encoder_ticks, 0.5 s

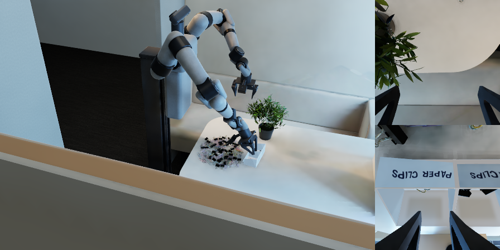R joints -59 22 -108 -86 -62 20 -47, 464 -67 60, 52 -9 -85, 15 99 -1, 32. L joints -53 74 -75 -141 -8 59 -58, 341 192 224, -2 2 -100, -100 -3 2, 89. Torso joints 680. Base. Camera 645 -1594 1248, -28 78 -56, 94 33 0
1374,2303,823,1070,1347,2276,1510,32,1444,2886,1195,442,1961,2720,1386,89,680,0,0,2048

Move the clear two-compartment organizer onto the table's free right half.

1367,2306,818,1057,1355,2261,1511,33,1444,2886,1195,442,1961,2720,1386,89,680,0,0,2048
